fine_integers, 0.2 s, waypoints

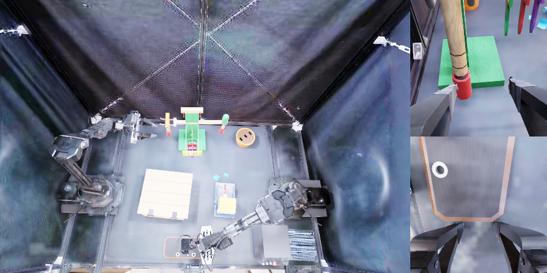R -222 -63 13, 0 -12 -99, 100 2 0, 42. L 299 224 150, 1 -95 -30, -100 -2 1, 45. Camera -228 18 1229, 42 -4 -91, 1 -100 5
-22246,-6304,1277,21372,21772,-1273,4222,29917,22447,14997,14475,-14067,10506,4515

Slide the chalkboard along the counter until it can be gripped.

-21811,-2364,884,21652,21878,-732,4338,24411,22728,16127,14462,-14430,10119,4604
